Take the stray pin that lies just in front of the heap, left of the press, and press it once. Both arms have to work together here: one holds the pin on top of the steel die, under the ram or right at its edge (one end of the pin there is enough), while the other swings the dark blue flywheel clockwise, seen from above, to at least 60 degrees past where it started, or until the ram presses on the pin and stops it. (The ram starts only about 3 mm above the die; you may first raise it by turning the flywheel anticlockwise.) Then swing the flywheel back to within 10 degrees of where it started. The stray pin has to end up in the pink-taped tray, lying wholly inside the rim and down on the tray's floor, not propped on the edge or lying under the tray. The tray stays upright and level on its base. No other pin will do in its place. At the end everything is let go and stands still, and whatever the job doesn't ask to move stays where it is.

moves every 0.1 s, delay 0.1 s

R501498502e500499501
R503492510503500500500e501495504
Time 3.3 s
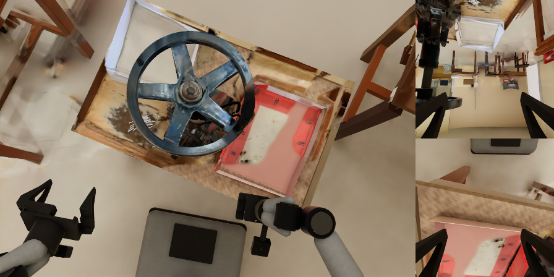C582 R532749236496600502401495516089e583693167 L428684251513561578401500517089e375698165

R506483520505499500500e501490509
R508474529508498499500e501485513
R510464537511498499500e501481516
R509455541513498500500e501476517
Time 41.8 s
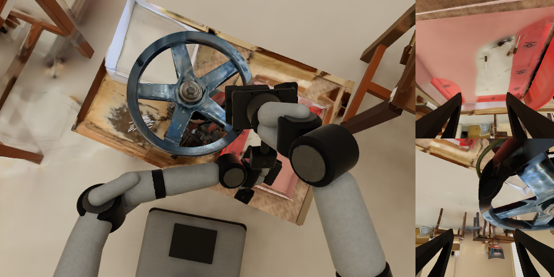C582 R518661294495582556400499493074e548624192 L535756272517592535411499546054e443685238

L498501499
hold
hold
hold
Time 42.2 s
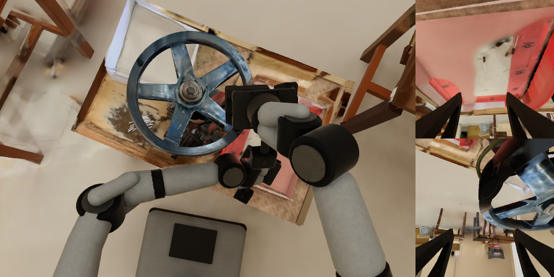C582 R518661294495582556400499493074e548624192 L535756272517592535411499546054e443685238

hold
hold
hold
hold
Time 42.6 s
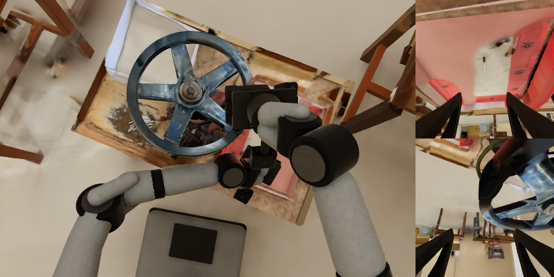C582 R518661294495582556400499493074e548624192 L535756272517592535411499546054e443685238

hold
hold
hold
hold
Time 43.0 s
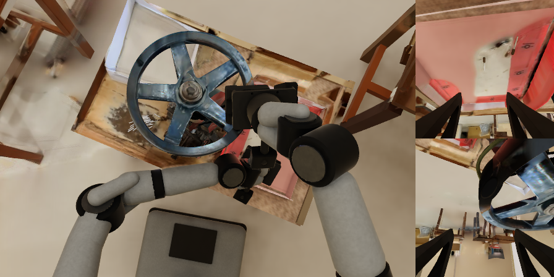C582 R518661294495582556400499493074e548624192 L535756272517592535411499547054e443685238

hold
hold
hold
hold
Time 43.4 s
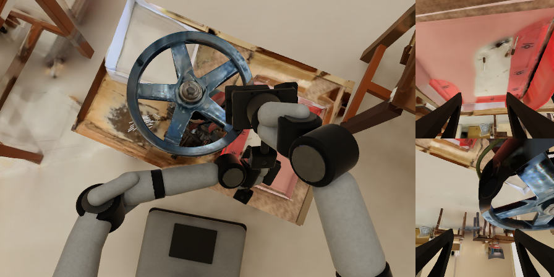C582 R518661294495582556400499493074e548624192 L535756272517592535411499547054e443685238

done
